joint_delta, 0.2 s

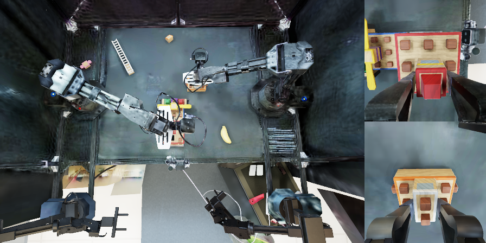R joints -4 11 20 -18 57 97, 78 -90 59, 27 2 -96, 0 100 3, 31. L joints -26 15 -19 7 80 -27, -195 32 232, 0 -27 -96, -100 1 0, 30. Camera -310 -5 1035, 19 -1 -98, -1 -100 1

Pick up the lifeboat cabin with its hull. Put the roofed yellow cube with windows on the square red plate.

R500500500500500500489 L500502496503496500489
